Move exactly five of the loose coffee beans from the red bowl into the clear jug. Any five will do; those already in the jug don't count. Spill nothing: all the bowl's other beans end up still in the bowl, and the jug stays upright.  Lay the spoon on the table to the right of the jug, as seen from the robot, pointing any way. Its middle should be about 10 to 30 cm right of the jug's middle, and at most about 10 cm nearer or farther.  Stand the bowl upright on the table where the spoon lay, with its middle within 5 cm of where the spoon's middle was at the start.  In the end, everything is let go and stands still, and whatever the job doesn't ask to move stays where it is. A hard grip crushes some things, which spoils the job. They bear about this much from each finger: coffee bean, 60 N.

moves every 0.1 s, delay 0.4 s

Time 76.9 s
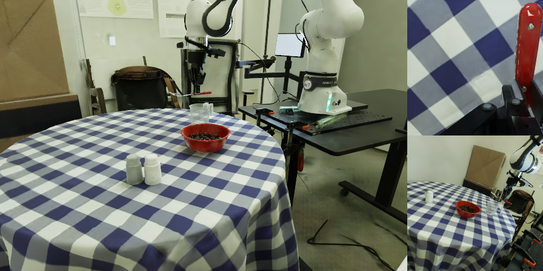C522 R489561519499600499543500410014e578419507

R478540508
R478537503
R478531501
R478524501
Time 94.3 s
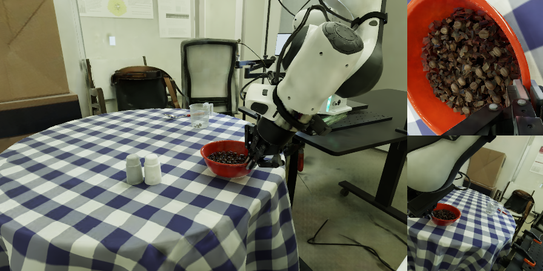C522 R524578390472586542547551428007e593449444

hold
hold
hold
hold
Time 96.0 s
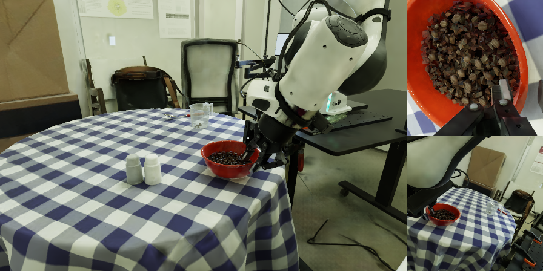C522 R524575387471587541548550428029e594448444

R503484506
R504492507
R504495507
R504496507
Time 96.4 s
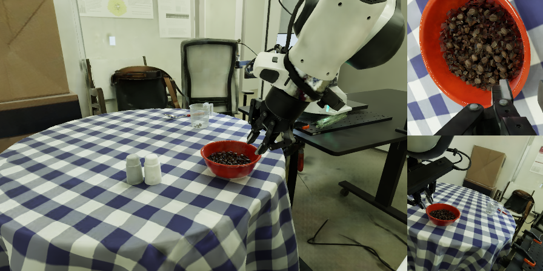C522 R525562384471587540548549428029e596443447

R504496506
R504496506
R503496505
R503496503
R502497502
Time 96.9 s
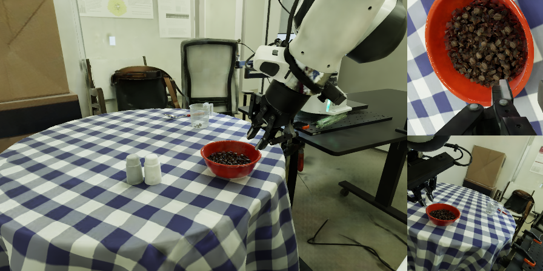C522 R525560384471587540548549428029e596441448

R501498501
hold
hold
hold
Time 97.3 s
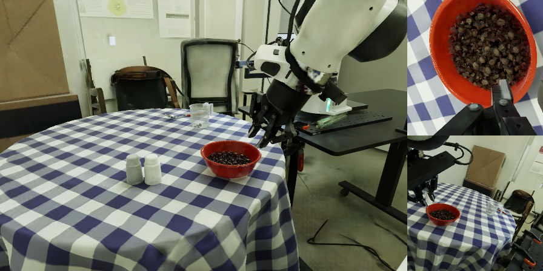C522 R526560386472586542548550428029e596441448

hold
hold
hold
hold
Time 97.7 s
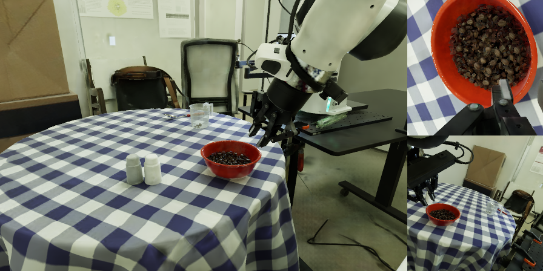C522 R526559386472586542548551428029e597441449

hold
hold
hold
hold
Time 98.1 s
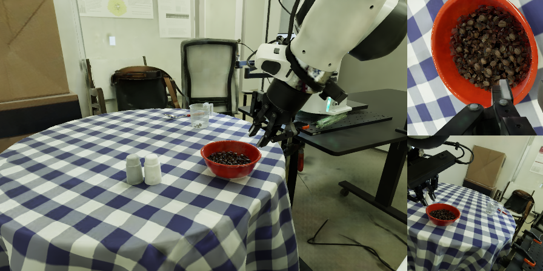C522 R526559386472586542548551428029e597441449

hold
hold
hold
hold
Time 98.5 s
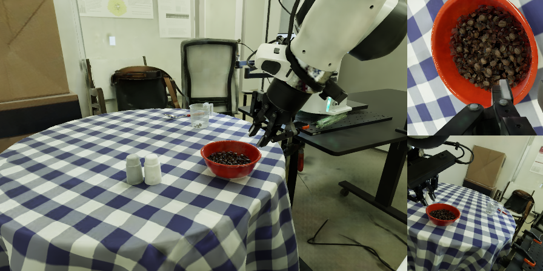C522 R526559386472586542548551428029e597441449

hold
hold
hold
hold
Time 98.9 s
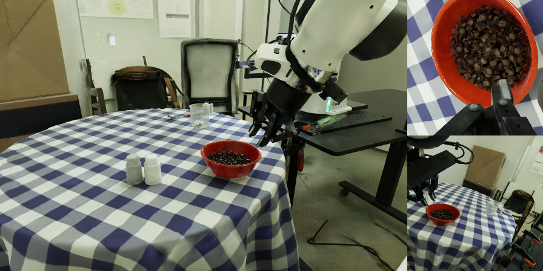C522 R526559386472586542548551428029e597441449

done
